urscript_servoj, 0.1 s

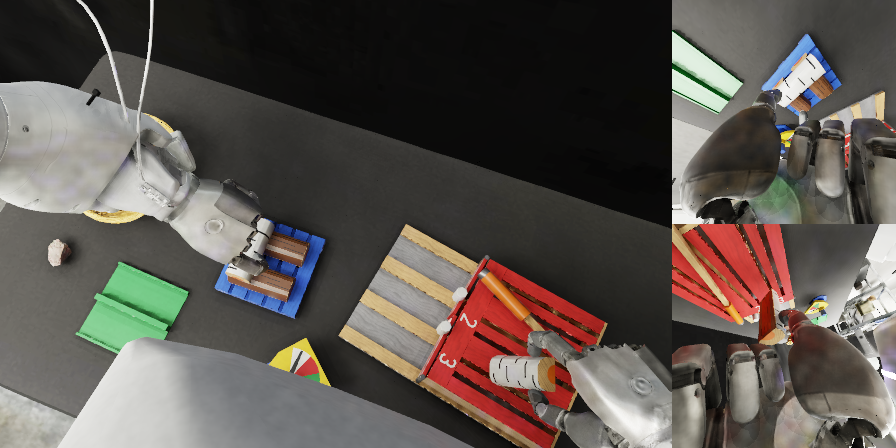R joints 144 -43 -99 120 -80 -49 -1, 342 -211 168, 7 36 -93, -96 -23 -17, 34, tips -45 -76 195, -44 -121 195, -21 -78 98, -2 -81 93, 17 -87 81. L joints 121 -29 -78 89 -142 -47 2, 388 203 100, 24 -1 -97, -1 -100 0, 46, tips -49 72 198, -47 126 196, -19 78 100, 0 81 94, 19 84 83. Camera 197 -11 842, 34 12 -93, 34 -94 0
servoj([2.5132, -0.7552, -1.7262, 2.1013, -1.3941, -0.8590, -0.0220]) # right
rq_move(165) # right
set_thumb([-0.045, -0.076, 0.195]) # right
set_index([-0.044, -0.121, 0.195]) # right
set_middle([-0.021, -0.078, 0.098]) # right
set_ring([-0.002, -0.081, 0.093]) # right
set_little([0.017, -0.087, 0.081]) # right
servoj([2.1129, -0.5059, -1.3552, 1.5606, -2.4723, -0.8232, 0.0360]) # left
rq_move(132) # left
set_thumb([-0.049, 0.072, 0.198]) # left
set_index([-0.047, 0.126, 0.196]) # left
set_middle([-0.019, 0.078, 0.100]) # left
set_ring([0.000, 0.081, 0.094]) # left
set_little([0.019, 0.084, 0.083]) # left

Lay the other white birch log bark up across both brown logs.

servoj([2.3967, -0.7953, -1.5195, 2.0809, -1.1877, -0.8416, -0.0136]) # right
rq_move(207) # right
set_thumb([-0.046, -0.075, 0.195]) # right
set_index([-0.044, -0.120, 0.195]) # right
rq_move(125) # left
